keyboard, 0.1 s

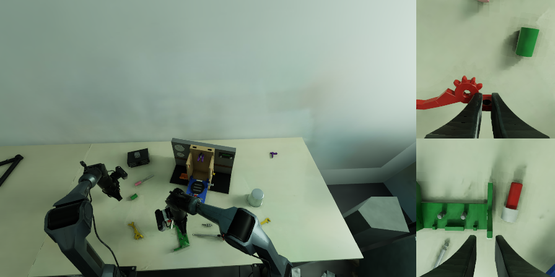R -119 864 264, -4 100 -3, -36 2 93, 18. L -448 871 389, 0 100 0, 75 0 -66, 11. Camera 936, 1 75 66, 100 -1 0

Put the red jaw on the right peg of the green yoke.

L> x11
